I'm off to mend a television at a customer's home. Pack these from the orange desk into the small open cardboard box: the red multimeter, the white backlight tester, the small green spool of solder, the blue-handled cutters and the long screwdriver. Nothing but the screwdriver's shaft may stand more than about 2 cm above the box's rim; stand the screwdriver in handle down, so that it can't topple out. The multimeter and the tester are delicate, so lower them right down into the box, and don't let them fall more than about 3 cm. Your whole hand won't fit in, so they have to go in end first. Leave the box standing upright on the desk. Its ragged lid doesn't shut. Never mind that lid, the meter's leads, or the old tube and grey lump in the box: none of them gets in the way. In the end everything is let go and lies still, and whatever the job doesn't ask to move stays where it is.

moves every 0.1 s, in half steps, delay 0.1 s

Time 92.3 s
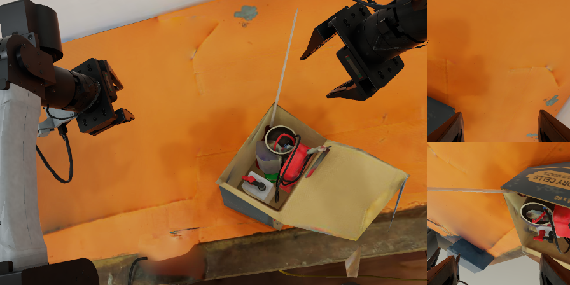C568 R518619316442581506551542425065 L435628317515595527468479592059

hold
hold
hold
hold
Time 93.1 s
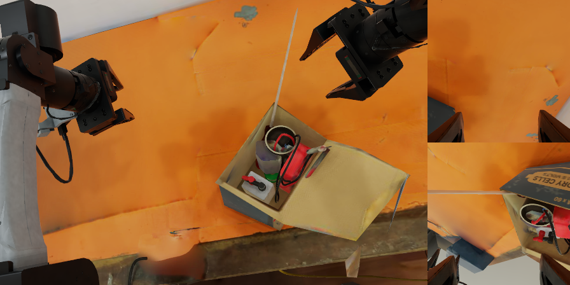C568 R518619316442581506551542425065 L435628317515595527468479592059

hold
hold
hold
hold
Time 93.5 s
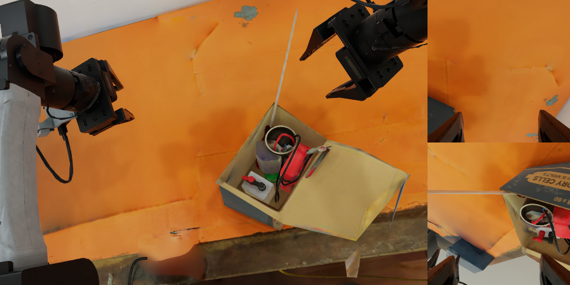C568 R518619316442581506551542425065 L435628317515595527468479592059

done
